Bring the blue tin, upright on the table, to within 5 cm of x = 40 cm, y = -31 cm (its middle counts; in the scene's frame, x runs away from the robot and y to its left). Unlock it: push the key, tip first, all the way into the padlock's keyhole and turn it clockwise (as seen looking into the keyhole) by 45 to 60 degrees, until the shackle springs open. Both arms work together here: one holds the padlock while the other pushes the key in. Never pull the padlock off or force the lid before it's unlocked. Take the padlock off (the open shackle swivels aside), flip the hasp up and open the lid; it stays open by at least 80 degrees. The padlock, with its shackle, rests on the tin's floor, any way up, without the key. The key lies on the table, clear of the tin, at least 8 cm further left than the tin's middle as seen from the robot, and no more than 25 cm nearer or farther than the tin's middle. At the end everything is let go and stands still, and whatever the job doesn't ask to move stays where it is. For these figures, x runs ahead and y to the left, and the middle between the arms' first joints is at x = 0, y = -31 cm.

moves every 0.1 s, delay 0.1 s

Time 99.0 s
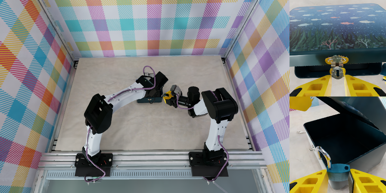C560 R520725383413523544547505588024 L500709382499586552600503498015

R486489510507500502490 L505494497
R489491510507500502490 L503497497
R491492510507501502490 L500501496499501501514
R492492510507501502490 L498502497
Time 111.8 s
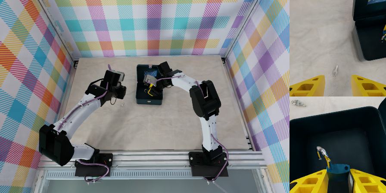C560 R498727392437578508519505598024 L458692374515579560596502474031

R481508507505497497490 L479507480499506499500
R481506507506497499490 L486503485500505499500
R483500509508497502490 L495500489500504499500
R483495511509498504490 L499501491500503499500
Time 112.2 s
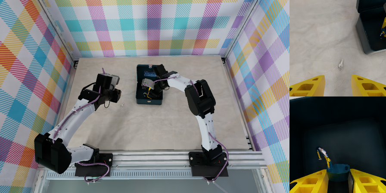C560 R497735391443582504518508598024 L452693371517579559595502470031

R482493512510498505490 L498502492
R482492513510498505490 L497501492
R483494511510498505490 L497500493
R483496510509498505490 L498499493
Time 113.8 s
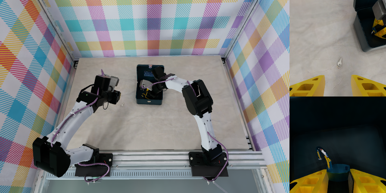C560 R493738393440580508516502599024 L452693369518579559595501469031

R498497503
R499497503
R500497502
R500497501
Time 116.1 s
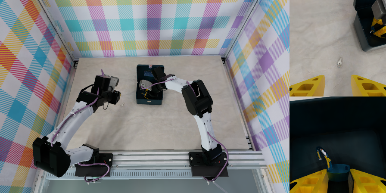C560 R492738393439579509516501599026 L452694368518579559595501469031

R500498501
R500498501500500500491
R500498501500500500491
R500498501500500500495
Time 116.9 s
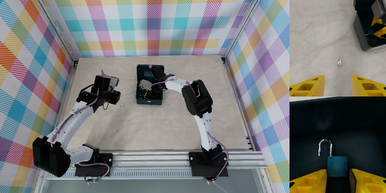C560 R492738394439579509516500599028 L452694368518579559595501469031

R500498500500500500508
R503492499500500500505
R505486499
R510472498
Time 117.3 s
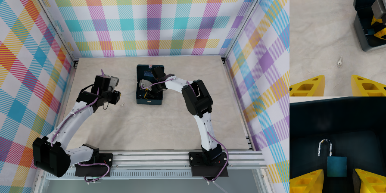C560 R492738393440579509516501599036 L452694368518579559595501469031

R514457499
R523442499502502501500
R529436499503503501500
R538443491502507501500
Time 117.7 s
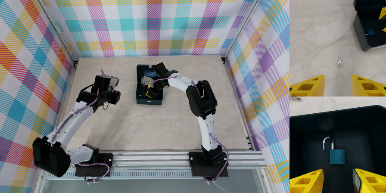C560 R497727393440579510518501598036 L452694368518579559595501469031

R544453485500510501500
R546471479498513500500
R546487476496515500500
R542497478495516499500
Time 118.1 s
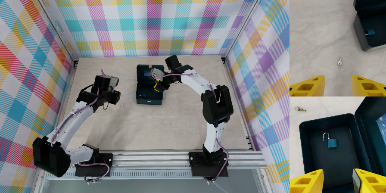C560 R509708391439576520528497596036 L452694368518579559595501469031

R537499483497515499500
R532496489499514500500
R527496492500512500500
R522497495501511500500
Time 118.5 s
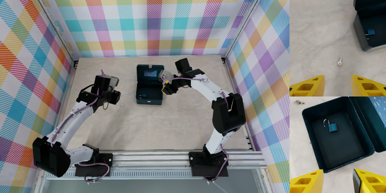C560 R521704384442577527542500591036 L452694368518579559595501469031

R518500496501509500500
R515502497500507500500
R513502499501506500500
R512502499501506500500
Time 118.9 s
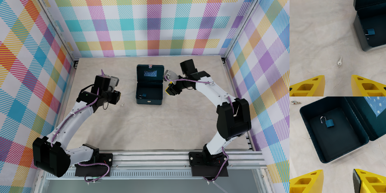C560 R525703383444577530547501588036 L452694368518579559595501469031

R512503497501506500500
R512502498501506500500
R512502499501506500500
R510502500501505500500
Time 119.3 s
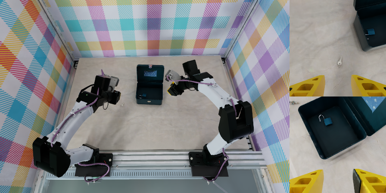C560 R528702382445577532551501586036 L452694368518579559595501469031

R508504500501503499500
R506505501
R505506500
R505506500
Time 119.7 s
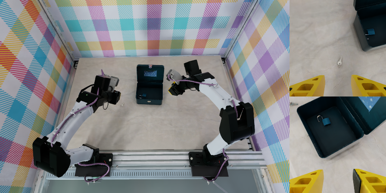C560 R529701382445577533552501585036 L452694368518579559595501469031

R505506500
R505506500
R504505501
R502502502
R500500503
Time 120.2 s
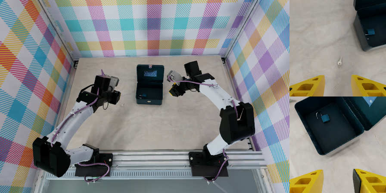C560 R530703381446578533554501584036 L452694368518579559595501469031

R500499502
hold
hold
hold
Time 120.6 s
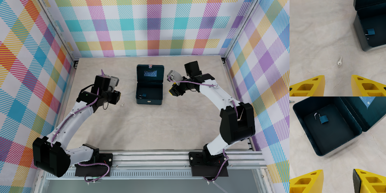C560 R530702382446577535554500584036 L452694368518579559595501469031

hold
hold
hold
hold
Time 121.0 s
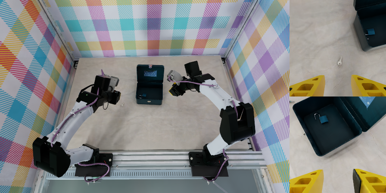C560 R530703382446577535554500584036 L452694368518579559595501469031

hold
hold
hold
hold
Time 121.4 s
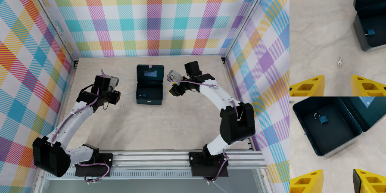C560 R530703382446577535554500584036 L452694368518579559595501469031

hold
hold
hold
hold
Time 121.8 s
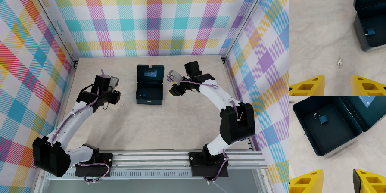C560 R530703382446577535554500584036 L452694368518579558595501469031

done
